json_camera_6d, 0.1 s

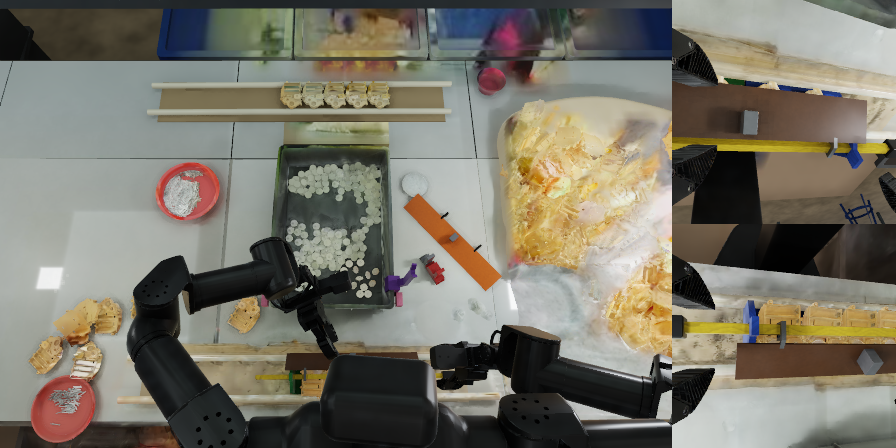R 259 367 1201, -36 38 85, -2 -92 40, 53. L -7 321 1236, 42 78 46, 8 47 -88, 53. Camera 1389, 0 -35 -94
{"right": {"position": [0.259, 0.367, 1.201], "rotation": [-0.932, -0.129, -0.339, -0.018, -0.917, 0.399], "gripper": 0.053}, "left": {"position": [-0.007, 0.321, 1.236], "rotation": [0.903, -0.409, -0.132, 0.084, 0.468, -0.880], "gripper": 0.053}}

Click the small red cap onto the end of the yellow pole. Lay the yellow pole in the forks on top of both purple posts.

{"right": {"position": [0.273, 0.348, 1.211], "rotation": [-0.896, -0.178, -0.406, -0.017, -0.901, 0.433], "gripper": 0.054}, "left": {"position": [-0.043, 0.317, 1.241], "rotation": [0.876, -0.471, -0.102, 0.173, 0.505, -0.846], "gripper": 0.054}}
